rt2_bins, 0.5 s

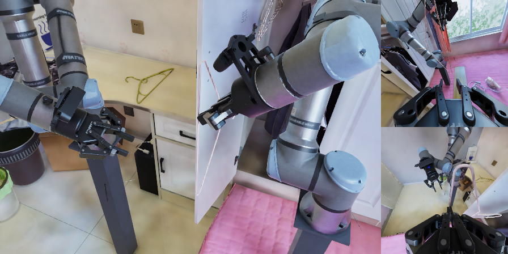R -228 -105 583, 12 70 -70, 99 -17 0, 4. L -256 83 459, 26 -86 -44, -96 -17 -23, 41. Camera -686 -273 974, 70 30 -65, 40 -92 0

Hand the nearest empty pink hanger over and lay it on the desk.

0 126 144 126 128 128 128 255 135 112 127 129 143 107 166
